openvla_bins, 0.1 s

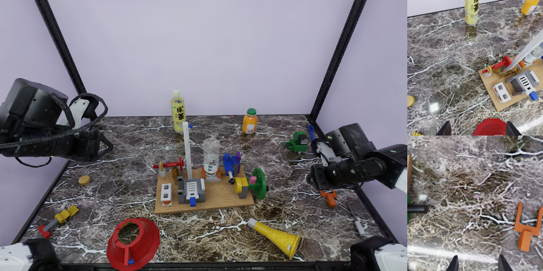R 339 134 634, -7 34 94, 99 -5 9, 37. L -259 25 525, 29 9 95, 94 13 -30, 53. Camera 653, -1 -76 -65

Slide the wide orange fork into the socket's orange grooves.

134 132 129 127 131 129 97 123 129 130 124 129 129 142
